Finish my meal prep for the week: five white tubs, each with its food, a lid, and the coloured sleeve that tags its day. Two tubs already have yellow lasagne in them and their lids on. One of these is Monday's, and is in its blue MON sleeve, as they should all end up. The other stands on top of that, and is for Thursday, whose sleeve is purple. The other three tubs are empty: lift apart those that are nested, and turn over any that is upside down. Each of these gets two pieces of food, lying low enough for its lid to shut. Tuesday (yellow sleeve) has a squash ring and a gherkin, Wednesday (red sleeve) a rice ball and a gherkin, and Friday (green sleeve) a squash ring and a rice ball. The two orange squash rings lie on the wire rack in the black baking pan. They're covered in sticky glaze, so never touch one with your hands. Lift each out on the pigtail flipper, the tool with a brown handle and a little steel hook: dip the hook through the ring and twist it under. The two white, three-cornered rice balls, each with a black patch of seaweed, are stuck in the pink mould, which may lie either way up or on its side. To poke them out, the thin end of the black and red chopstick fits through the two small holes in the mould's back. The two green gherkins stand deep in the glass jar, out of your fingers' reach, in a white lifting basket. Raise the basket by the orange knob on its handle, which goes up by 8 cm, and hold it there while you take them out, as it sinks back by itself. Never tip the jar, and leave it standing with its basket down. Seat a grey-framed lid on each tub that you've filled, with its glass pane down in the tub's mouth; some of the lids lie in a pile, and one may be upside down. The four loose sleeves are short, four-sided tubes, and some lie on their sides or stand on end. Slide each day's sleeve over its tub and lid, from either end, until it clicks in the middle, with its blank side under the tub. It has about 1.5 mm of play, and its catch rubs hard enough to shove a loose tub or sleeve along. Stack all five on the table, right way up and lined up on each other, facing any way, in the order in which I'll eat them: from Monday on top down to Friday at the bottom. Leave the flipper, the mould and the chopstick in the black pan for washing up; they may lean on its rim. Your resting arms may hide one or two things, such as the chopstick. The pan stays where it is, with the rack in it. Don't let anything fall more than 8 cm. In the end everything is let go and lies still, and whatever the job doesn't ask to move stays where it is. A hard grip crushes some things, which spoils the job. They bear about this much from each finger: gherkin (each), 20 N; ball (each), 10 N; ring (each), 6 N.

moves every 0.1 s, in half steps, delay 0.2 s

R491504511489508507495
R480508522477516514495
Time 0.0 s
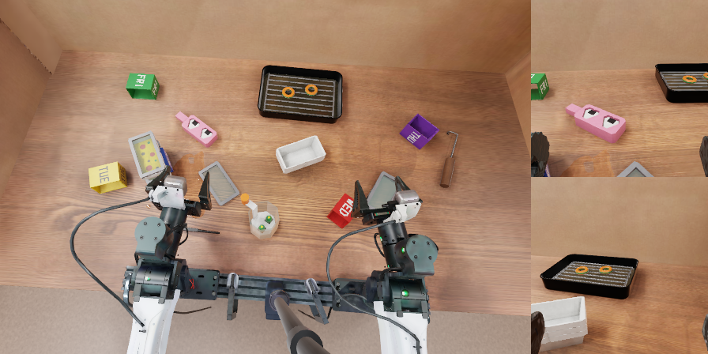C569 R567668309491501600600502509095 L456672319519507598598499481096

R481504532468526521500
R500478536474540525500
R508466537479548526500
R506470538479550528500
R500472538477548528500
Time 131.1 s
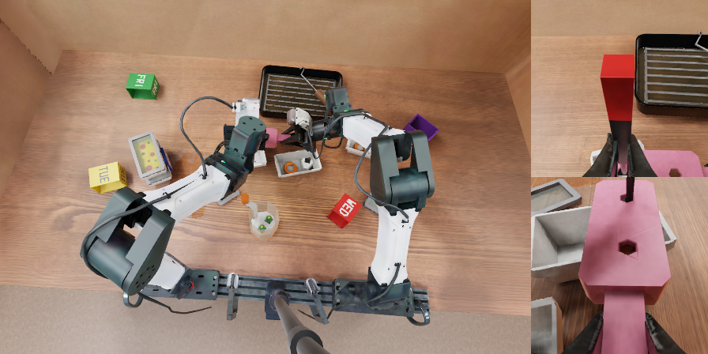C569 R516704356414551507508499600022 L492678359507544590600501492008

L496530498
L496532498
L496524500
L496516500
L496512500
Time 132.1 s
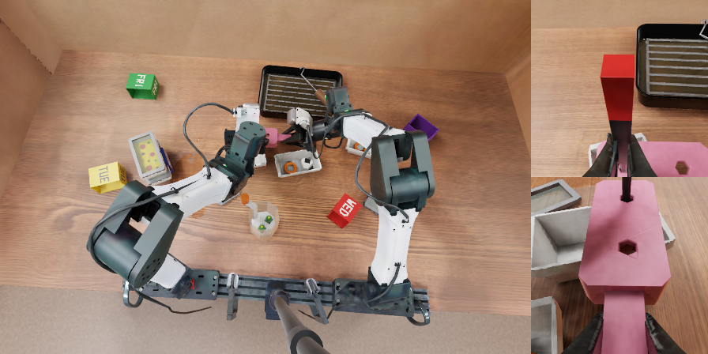C569 R516704357414551507508499600022 L492683359506545589600502492008

L498460500
L502434502
L506406503506500495493
R504504504 L507388507509500493493
R507508505499504494490 L507378509513500491493
R507500505499504494490 L507374507513500491493
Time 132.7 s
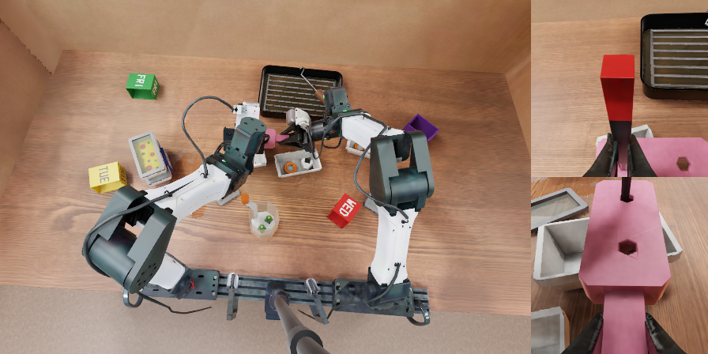C569 R515703355412548505506499600022 L491679358504550586600505492008

R507488505499502494490 L505376506513500491493
R504474502 L505398508513500491493
R501462506 L507420507513500491493
R511450533504510498490 L504442504511500493493
R522446556502520496490 L502450502509500493493
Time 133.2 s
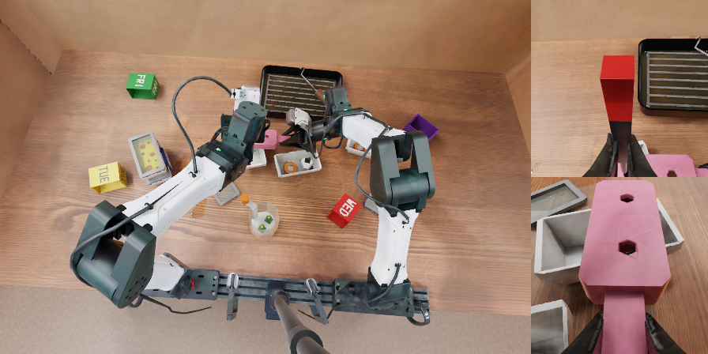C569 R516702355415552506508501600022 L492667359505548587600504492008

R524454558499522494490 L504450502509500493493
R531464565495528490490 L512456515503496486493
R531474571493532489490 L519464528496492476493
R529482567493530489490 L521478530493492475493
R531494571489534489490 L525516534483490472493
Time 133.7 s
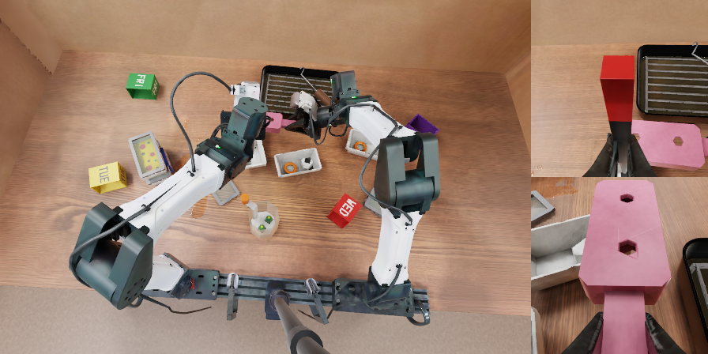C569 R520694367420557519522498598022 L493661360506547588600500493008

R536506575485536487490 L528544535477490470493
R531518567485534487490 L523540534479490472493
R535534571483536488490 L523538534479490470493
R538542575480538486490 L526536536479488466493
R535542569483534488490 L526532536481488470493
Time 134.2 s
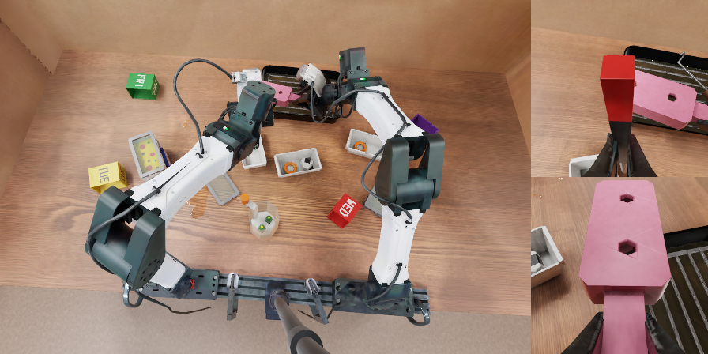C569 R526686381430562535541496591022 L498665365509556582599484500008

R537556571484534485490 L528542535477488466493
R537570573484534485490 L530546539474488462493
R527572554487526489490 L523538532479490470493
R519586528487516493490 L525542532477488468493
R511588513490508497490 L530546537475488466493
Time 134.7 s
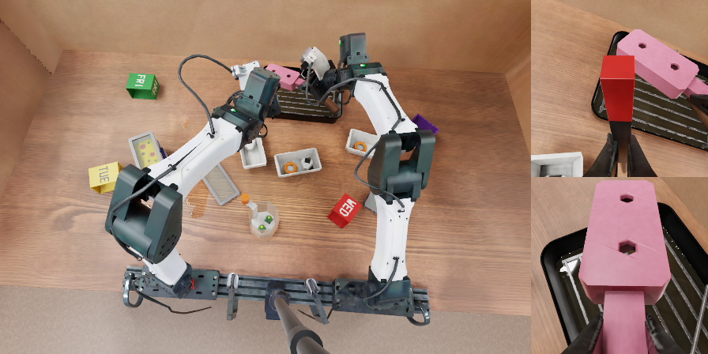C569 R532689394443569544559496581022 L502671372515564576593466511008

R505574508492504499490 L535550547472486461493
R504572498488504497490 L535560545468484457493
R505574493486502497490 L536560543465484455493
R503570494486502497490 L538558542465484455493
R503570494486502499490 L538558542467486455493
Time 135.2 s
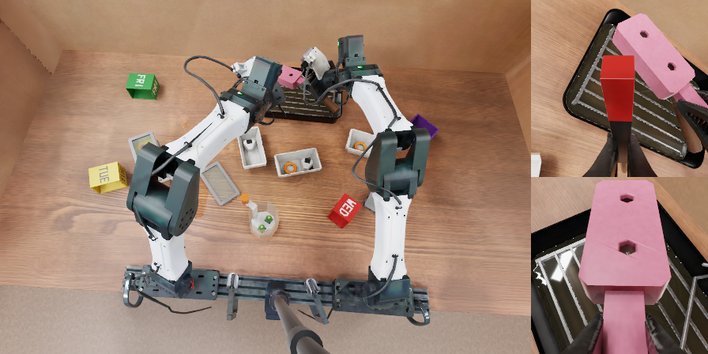C569 R533691396445569547561495579022 L508679380523571566582449526008

R503570494488502499490 L538560542467486455493
R503560494488500499490 L536564539465486455493
R503538494492500499490 L536568535464486457493
R502510498 L524554520471490469493
R500492500 L519552512477492474493
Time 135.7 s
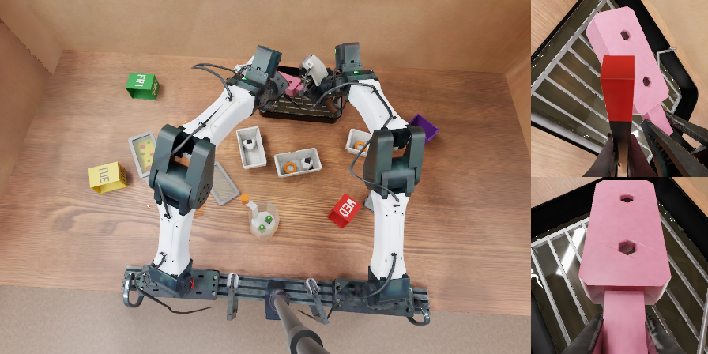C569 R533701395446572543562499579022 L515687389536574556563436544008

R500494500 L515550511482494478493
R500494500 L514550515484494481493
R500492500 L507554513484494483493
R500494500 L503548510489496489493
R500494500 L503542508491498493493
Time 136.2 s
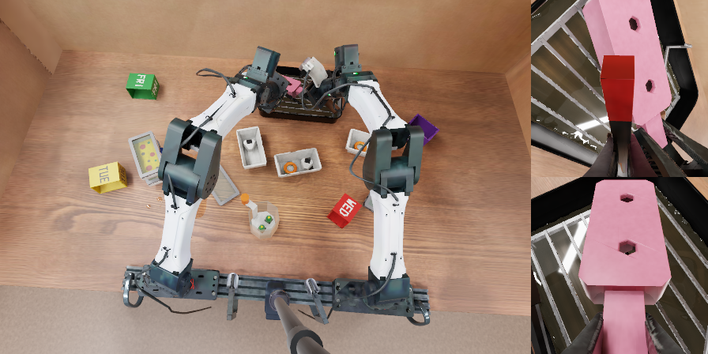C569 R533701395446572543562499579022 L518695391543575550553434553008

R500494500 L500542504494498497493
R500494500 L498546504494500497493
R500494500 L496550500492500499493
R500494500 L496558496490500501493
R500494500 L494556497490500501493
